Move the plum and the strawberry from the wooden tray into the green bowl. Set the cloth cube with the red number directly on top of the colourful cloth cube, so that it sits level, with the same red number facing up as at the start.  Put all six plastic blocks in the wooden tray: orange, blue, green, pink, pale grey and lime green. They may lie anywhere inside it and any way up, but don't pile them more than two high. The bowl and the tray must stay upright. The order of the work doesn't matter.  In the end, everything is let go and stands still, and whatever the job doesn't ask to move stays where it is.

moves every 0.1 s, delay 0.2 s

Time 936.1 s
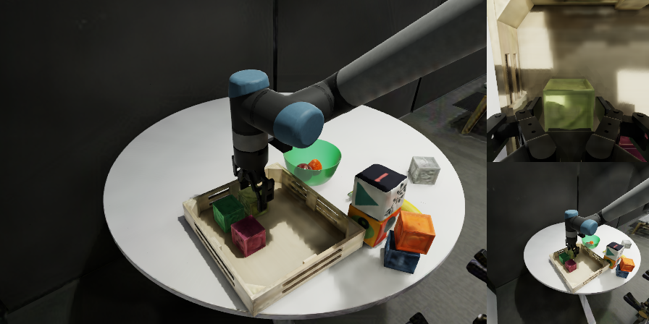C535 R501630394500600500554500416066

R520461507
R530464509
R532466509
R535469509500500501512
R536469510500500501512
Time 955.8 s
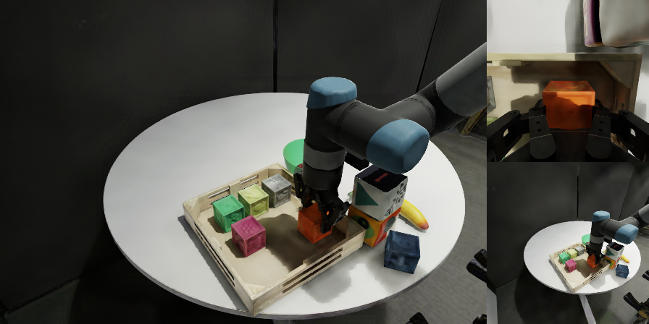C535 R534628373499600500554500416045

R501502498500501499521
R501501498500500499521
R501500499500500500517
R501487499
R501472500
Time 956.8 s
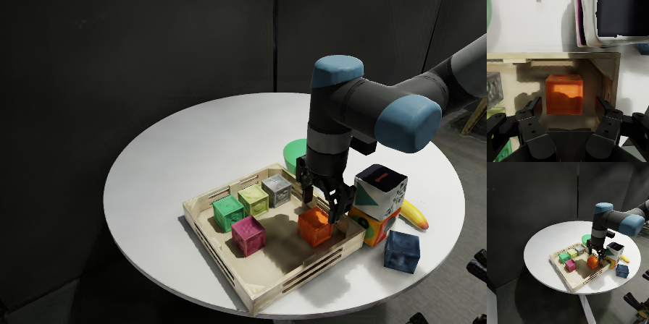C535 R535616371500600499554500416066

R529462489500500500512
R521477492500500500512
R510490497
hold
hold
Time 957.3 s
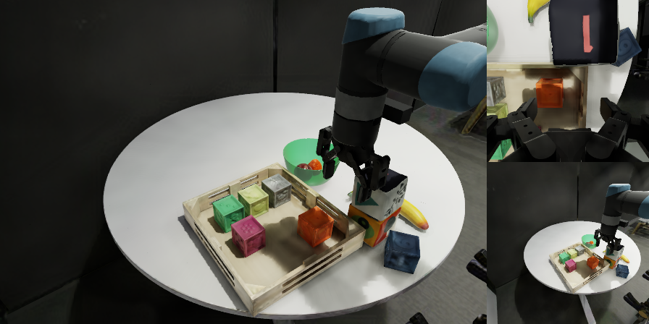C535 R544601367499600500554500416078

R503499500500499500500
R509497499500495500500
R518495496500490500500
R526492493500486500500
R532492490500482500500
R535491488500479500500
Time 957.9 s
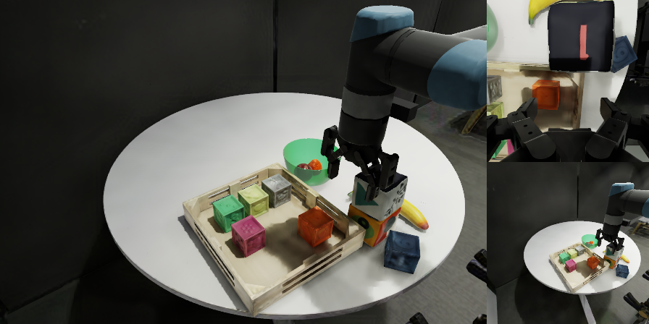C535 R548600366499600499561500420078

R537493485501478500500
R537493484501478500500
R535495483500478500500
R532497484500480500500
R526499485500483500500
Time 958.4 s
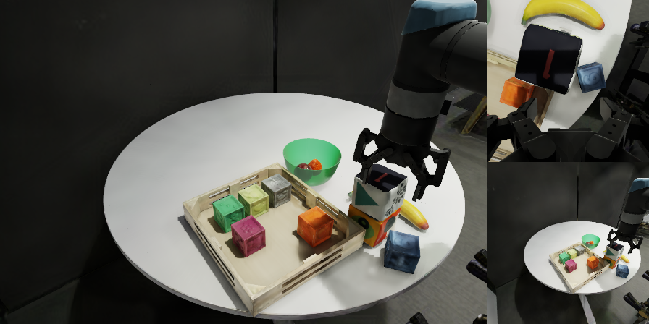C535 R562597361499600500581500442078

R520499488500487500500
R512499493500491499500
R506499497500496499500
R502500499
hold
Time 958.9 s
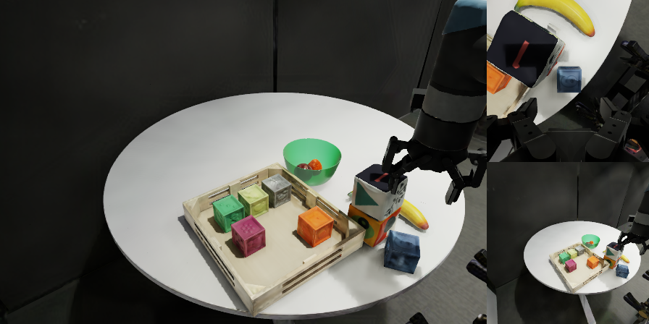C535 R573596355500600499594500465078

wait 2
R501505500
R501512500
R501517500
R500517500
R500517500
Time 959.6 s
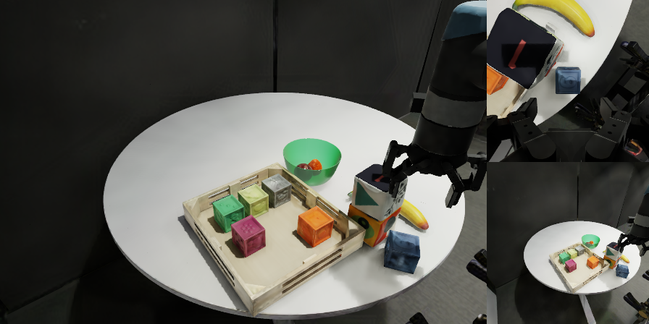C535 R574599355500600500594500465078

R500517500
R501517499
R501517499
R500517499500501500500
R500518500
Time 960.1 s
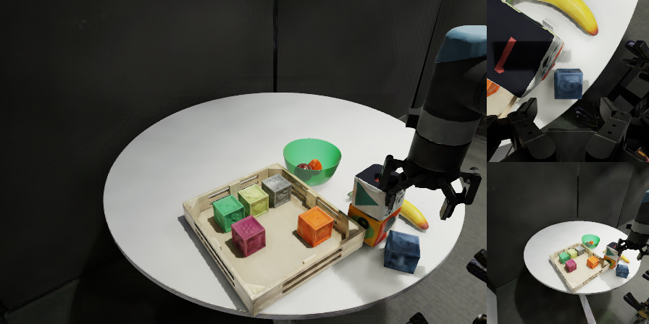C535 R573606355500600500594500465078

R500518500
R500517499
R500517499
R501517499
R500518499
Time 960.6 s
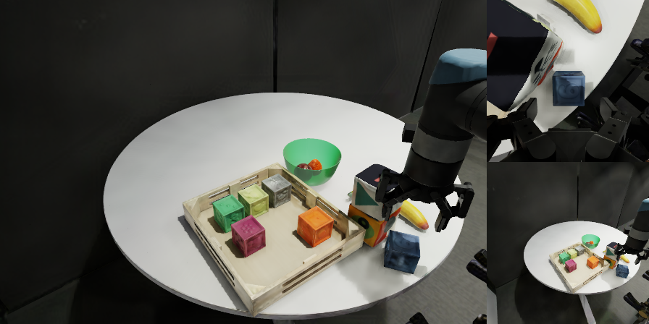C535 R573613355500600500593500464078

R500518499
R500518499
R500517499
R500517499
R500517500
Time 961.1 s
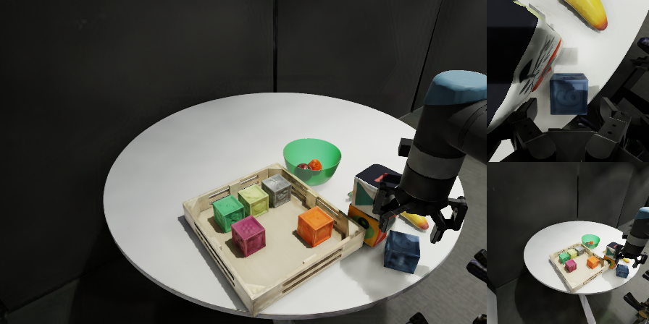C535 R573621355500600500593500464078

R501518499
R501518499
R501518499
R500515500
R500511499
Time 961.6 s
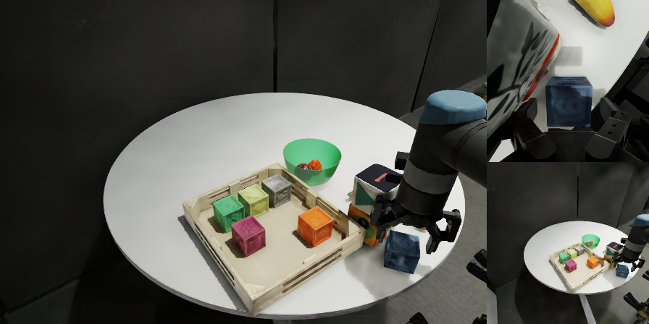C535 R573629355500600500593500464078

R500508499
R500504499500501500460
R500502499500501500460
R500501499500500500460
R500501499500500500460
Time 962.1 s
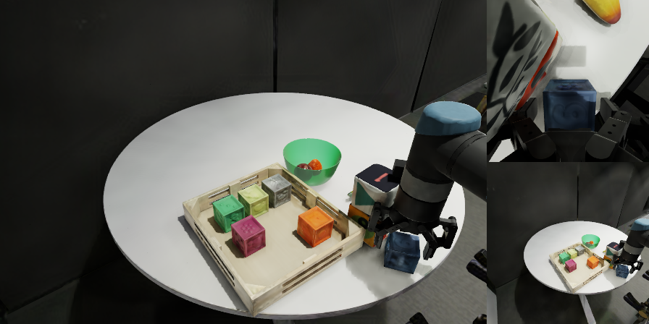C535 R573632355500600500593500464077

R500500500500500500460
R500500500499500500460
R499487498499500500460
R497473497500500500460
R489464494
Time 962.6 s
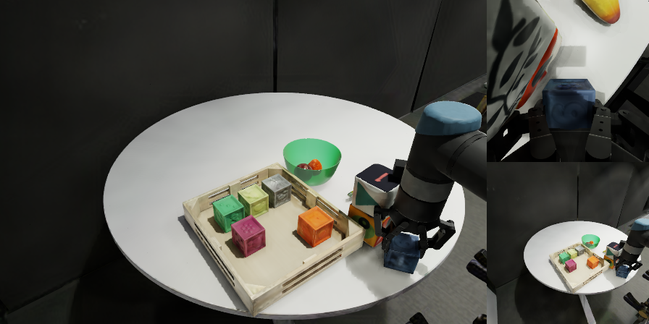C535 R574632355500600500593500464045

R482466492
R475470488
R473472486
R482483491
R492492497
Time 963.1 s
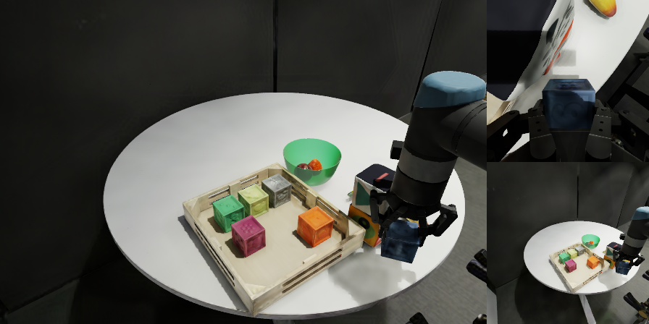C535 R568619351500600500593500464046

hold
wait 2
R493498503500496500490
R476497508500486500490
R452496512500473500490
R429496513500462500490
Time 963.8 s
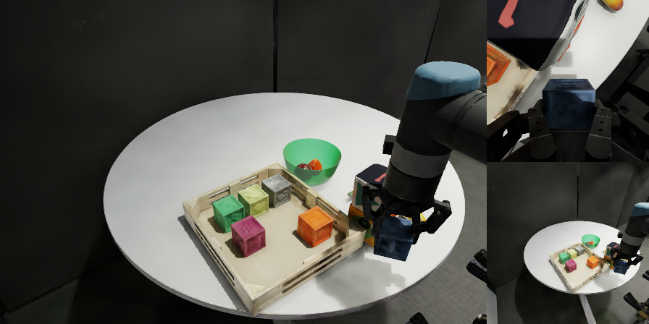C535 R563615349500600500594500465046

R414498508500455500490
R408501501499453500490
R412504493499456499490
R426505488500464499490
R451505489500476500490
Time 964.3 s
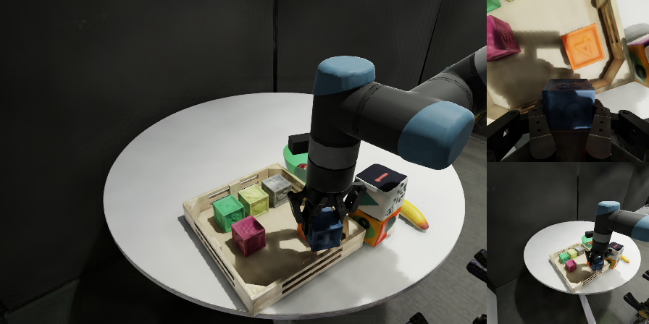C535 R528613354500600500596500528045

R478503494500489500490
R495502498499497500490
hold
hold
hold
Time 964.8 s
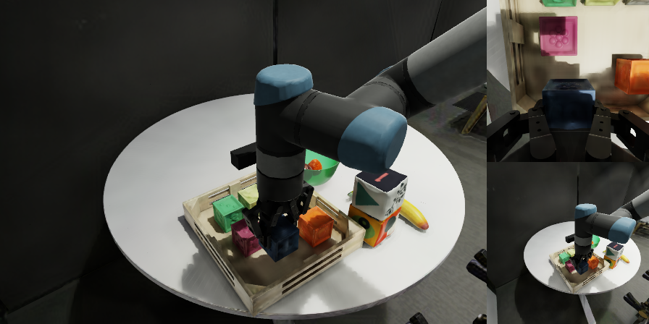C535 R512614351500600500584500554045

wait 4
R501506500
R501511500
R501516500
R501517500
R501518500
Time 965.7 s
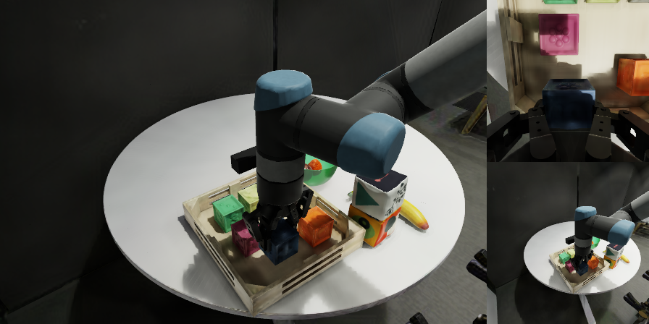C535 R512617351500600499584500554045

R501517500
R501517500
R502517499
R502518499
R502518499
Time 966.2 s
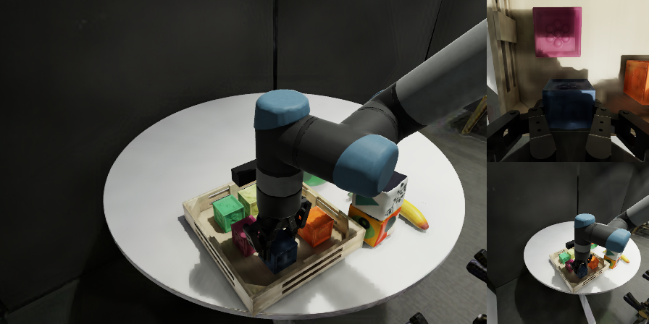C535 R511623351500600499584500554045

R501514500
R502509499
R502504499500500500521
R501502500500500500521
R501501500500500500521
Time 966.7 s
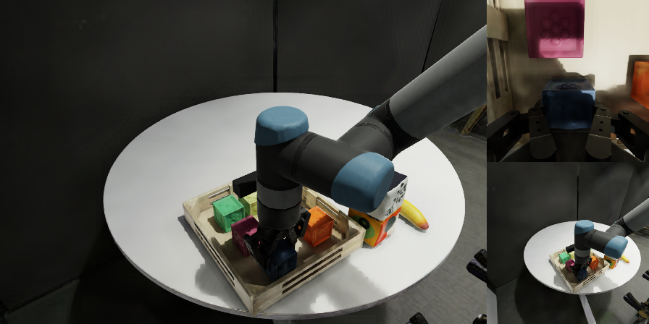C535 R511630351500600499584500554045

R501501500500500500517
R501487500
R501472500
R500450500
R500439501
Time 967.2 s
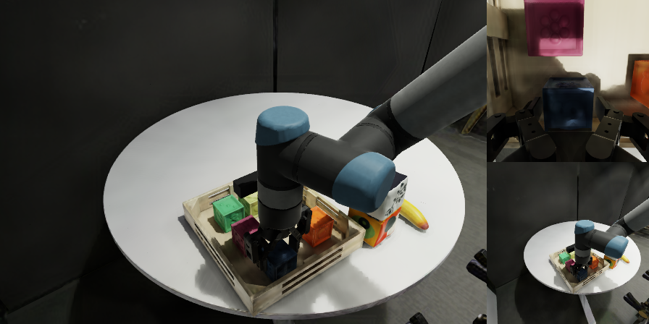C535 R512630351500600499584500554066

R499431502501500500519
R499431501501500500519
R499455501501500500519
R499479500500500501506
R499498500
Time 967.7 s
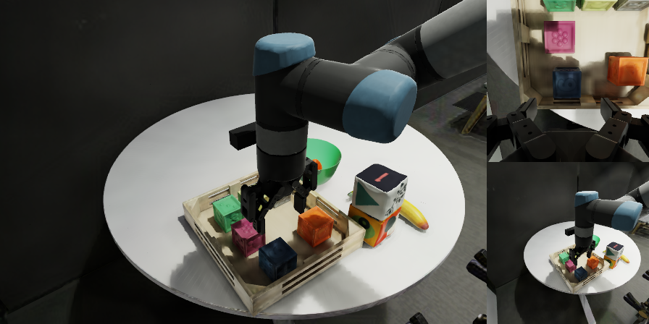C535 R512602351501600499584500554081

R499498500
hold
hold
hold
hold
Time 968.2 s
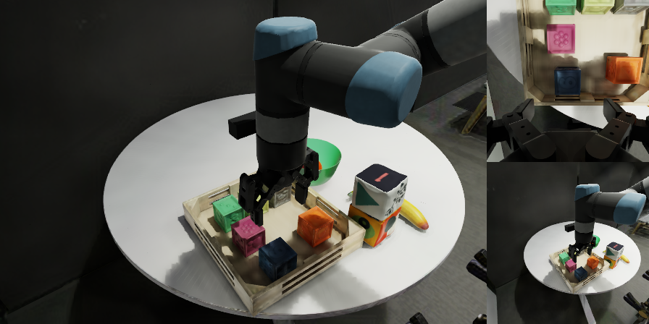C535 R512599351500600499584500554085

hold
hold
hold
hold
hold
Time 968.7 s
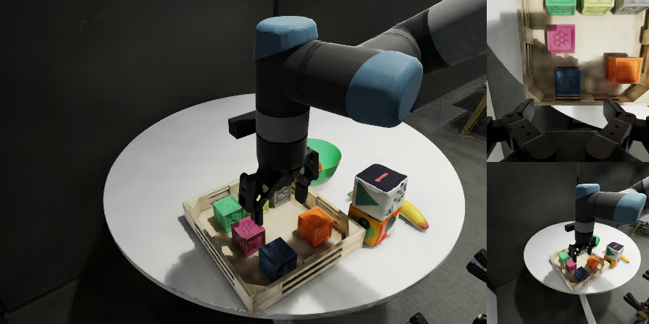C535 R512599351500600499584500554085

hold
hold
hold
hold
hold
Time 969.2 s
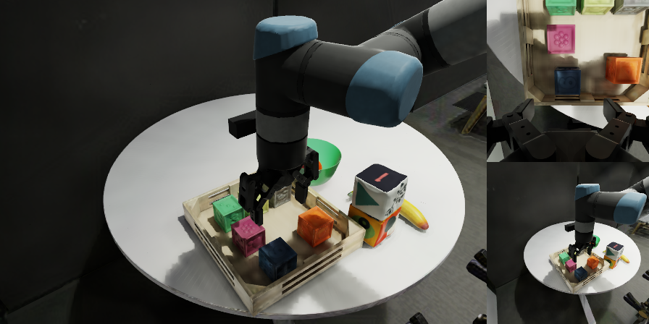C535 R512599351500600499584500554085

done
